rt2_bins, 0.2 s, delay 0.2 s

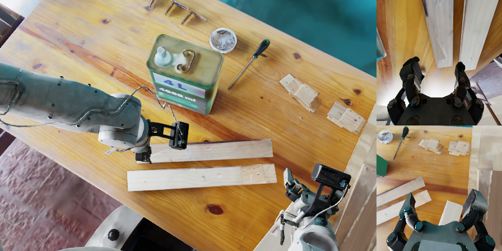R 452 -233 132, 79 15 -59, 16 -99 -3, 120. L 324 178 56, 5 -12 -99, -91 -42 1, 79. Camera 242 2 878, 22 13 -97, 50 -86 0

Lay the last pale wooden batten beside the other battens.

0 128 128 128 128 128 128 0 128 151 129 128 128 124 86
